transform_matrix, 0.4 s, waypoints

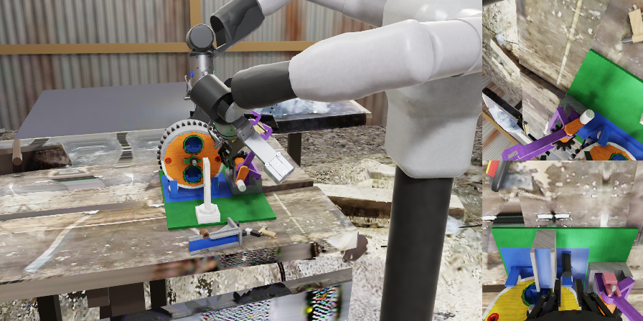R 494 -132 88, -4 24 -97, -99 -14 0, 18. L 420 45 129, -17 -74 -65, 75 34 -57, 50. Camera 489 1137 531, -6 -93 -36, -100 6 0
right matrix: 0.131 -0.991 -0.037 0.494 -0.962 -0.136 0.238 -0.132 -0.240 0.005 -0.971 0.088; gripper: 0.018
left matrix: -0.644 0.746 -0.167 0.420 0.582 0.337 -0.740 0.045 -0.496 -0.574 -0.651 0.129; gripper: 0.050

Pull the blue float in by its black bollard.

right matrix: 0.129 -0.991 -0.037 0.494 -0.962 -0.134 0.240 -0.130 -0.242 0.005 -0.970 0.082
left matrix: -0.833 0.525 -0.175 0.409 0.401 0.354 -0.845 0.048 -0.381 -0.774 -0.505 0.128; gripper: 0.045
